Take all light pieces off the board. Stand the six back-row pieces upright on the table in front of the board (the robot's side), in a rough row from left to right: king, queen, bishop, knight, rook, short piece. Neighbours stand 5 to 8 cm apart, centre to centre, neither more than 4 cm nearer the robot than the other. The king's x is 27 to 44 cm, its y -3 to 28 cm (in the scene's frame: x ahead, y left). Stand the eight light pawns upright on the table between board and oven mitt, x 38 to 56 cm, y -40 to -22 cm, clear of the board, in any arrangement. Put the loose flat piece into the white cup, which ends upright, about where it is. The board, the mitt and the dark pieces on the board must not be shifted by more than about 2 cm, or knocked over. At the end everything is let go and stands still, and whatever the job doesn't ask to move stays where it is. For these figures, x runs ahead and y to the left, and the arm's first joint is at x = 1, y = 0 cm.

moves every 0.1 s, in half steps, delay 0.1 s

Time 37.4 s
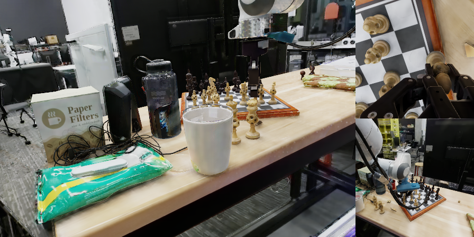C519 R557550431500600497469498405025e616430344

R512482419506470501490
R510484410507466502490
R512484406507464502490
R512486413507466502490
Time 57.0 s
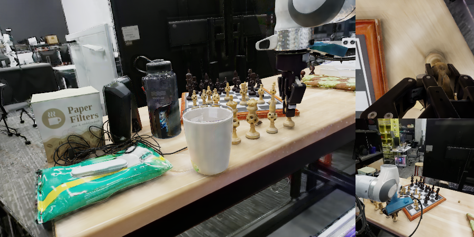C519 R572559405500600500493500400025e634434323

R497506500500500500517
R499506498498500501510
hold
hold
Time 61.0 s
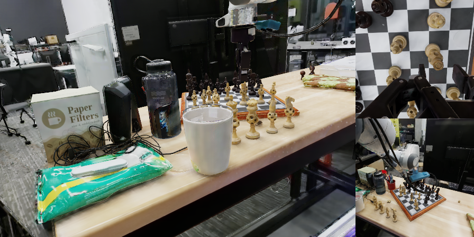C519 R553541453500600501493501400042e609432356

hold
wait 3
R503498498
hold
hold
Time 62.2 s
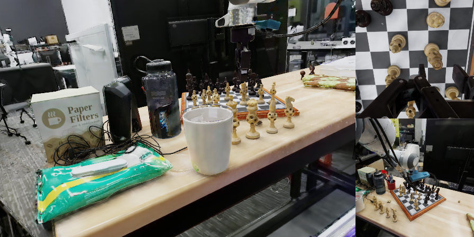C519 R553542452500600499493499400042e608432356

R502558499
R500556503
R498548504
R498540504
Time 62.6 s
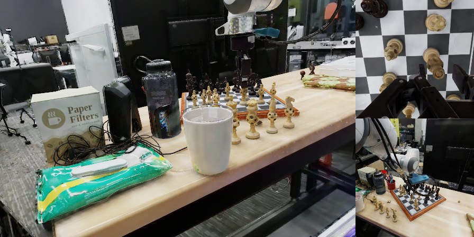C519 R553548452501600498493498400042e606432359

R498532504
R500528503
R500528503504500505500
R500528503
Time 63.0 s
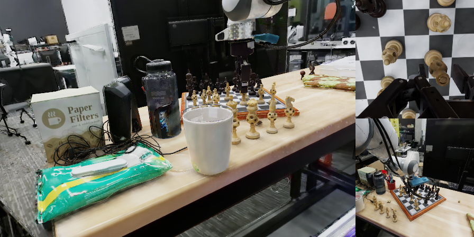C519 R553552452501600497493498400042e605433360

R500526503505500504500
R500520503505500504500
R500514503505500504500
R500510503505500504500
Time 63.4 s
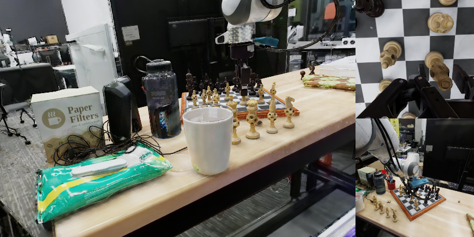C519 R553554452502600497493497400042e604433361

R500508503505500504500
R500508503505500504500
R501508502
R502506499
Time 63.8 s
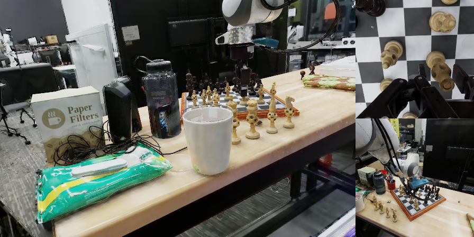C519 R553555452501600498493498400042e604434361

hold
hold
R502496499
R502496499
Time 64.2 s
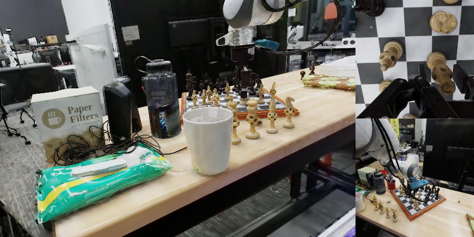C519 R553556452500600499493499400042e604433361

R502496499
R502496499
R500496497
R499496498
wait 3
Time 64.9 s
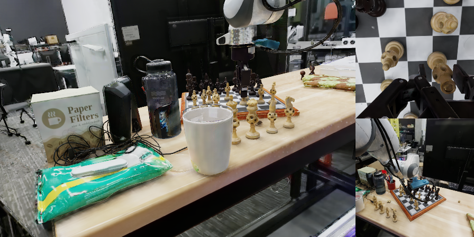C519 R553555453500600499493499400042e604433361

hold
R500500497500500500460
R500500497500500500460
R499500498500500500461
R500500500500500500471
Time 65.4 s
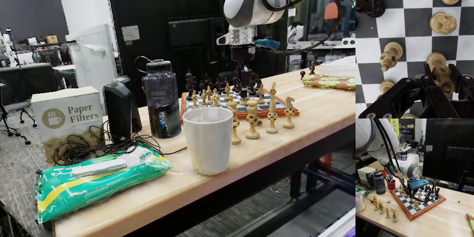C519 R553555452500600499493499400025e604433361

R500500500500500500475
R500500500500500500475
R500500500500500500475
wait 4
R502480499
R504462495
R521450474
R538442451
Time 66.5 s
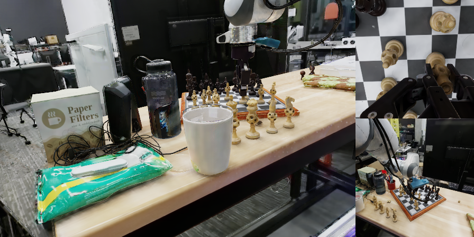C519 R553552452499600500493500400025e606433359

R541454452
R552468439
R562482429
R568492421
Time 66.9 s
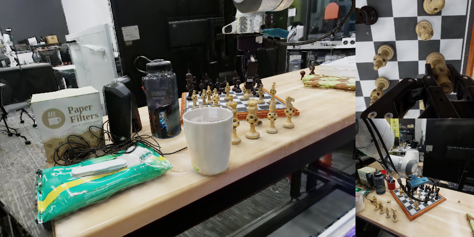C519 R558547445497600500493499400025e613431351

R572494416
R574494415
R575492414
R575492414
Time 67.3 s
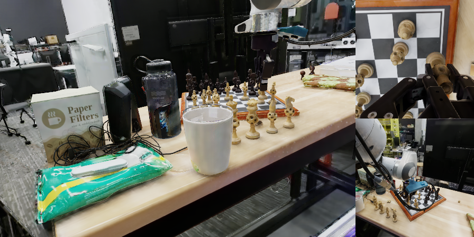C519 R566547435498600499494499400025e620430342

R575492414
R572492416
R570502417
R567512422
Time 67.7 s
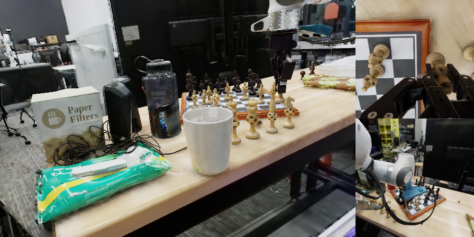C519 R575547423498600498494498400025e629432330

R560514433
R547524450
R536528465
R527530480
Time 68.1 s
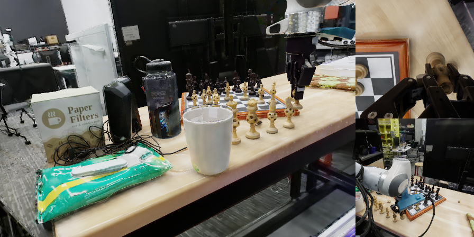C519 R582551413498600498494498400025e635435320

R520530490
R514520499
R510518507
R508514511
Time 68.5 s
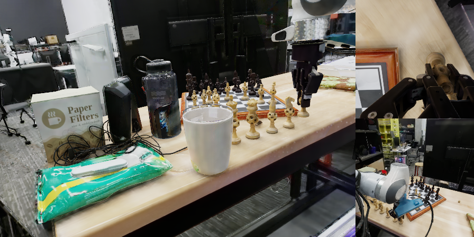C519 R584555410499600498494498400025e636436318

R507516512
R507520512
R508522514
R508522514
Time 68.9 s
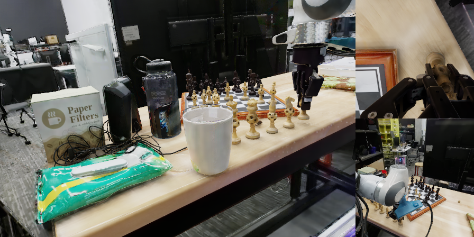C519 R584557409498600499494499400025e636436318

R508516517
R508512517
R508508517
R508506517
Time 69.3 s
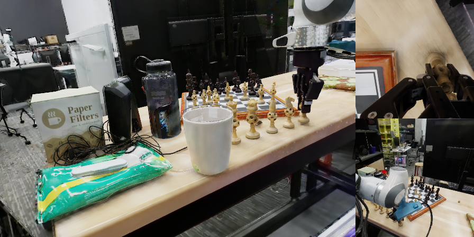C519 R584559409498600499494499400025e636436319

R508504517
R508504517
R505504514
R501502512
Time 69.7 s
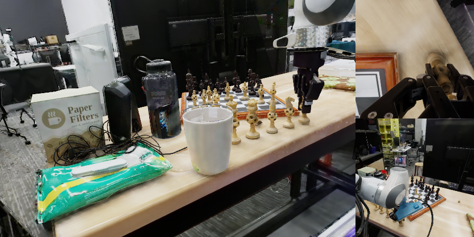C519 R586559410499600499494499400025e635435320

R499500508
R496498505
R495496504
R496496501
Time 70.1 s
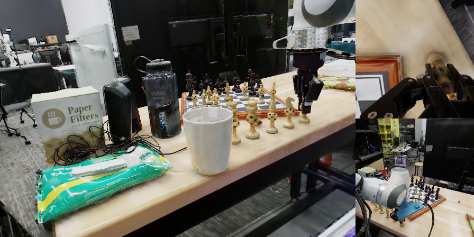C519 R586560411500600500493500400025e635435321

R496498498
R498498497
R496500495
R498500497
R499500496
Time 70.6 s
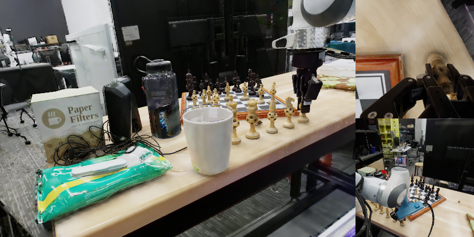C519 R585560412500600500493500400025e634435321

hold
hold
hold
R500500497500500500514
R500502497500500500514
